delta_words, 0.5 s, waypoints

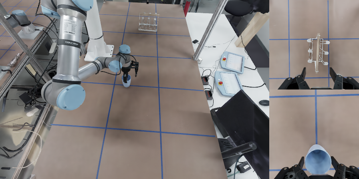R -58 912 741, 0 100 0, -7 0 -100, 88. L 152 706 1659, 0 100 0, -8 0 -100, 78. Camera 1005, 1 82 57, 100 -1 0

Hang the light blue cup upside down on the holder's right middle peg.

R up 18 close 50 L left 3 up 23 near 109 tipnear 18 tipleft 2 open 1
